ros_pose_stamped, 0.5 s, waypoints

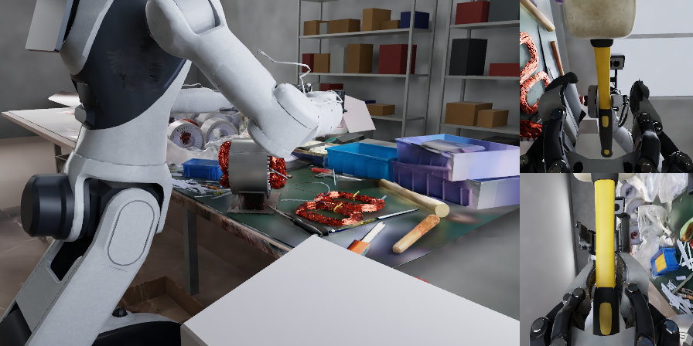R 466 -59 276, 48 88 -1, 0 -2 -100, 22. L 507 -5 280, 37 -93 0, 0 0 100, 55. Camera -448 -1048 396, 60 76 -24, 79 -62 0
right_pose: {position: {x: 0.4665, y: -0.0595, z: 0.2765}, orientation: {x: -0.690, y: 0.172, z: -0.178, w: 0.680}}
right_gripper: {position: 0.0221}
left_pose: {position: {x: 0.5073, y: -0.0048, z: 0.2801}, orientation: {x: 0.696, y: 0.133, z: 0.132, w: 0.694}}
left_gripper: {position: 0.0549}

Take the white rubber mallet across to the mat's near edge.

right_pose: {position: {x: 0.4448, y: -0.1173, z: 0.2675}, orientation: {x: -0.745, y: 0.090, z: -0.197, w: 0.630}}
right_gripper: {position: 0.0000}
left_pose: {position: {x: 0.4841, y: 0.0564, z: 0.2829}, orientation: {x: 0.695, y: 0.135, z: 0.132, w: 0.693}}
left_gripper: {position: 0.0655}
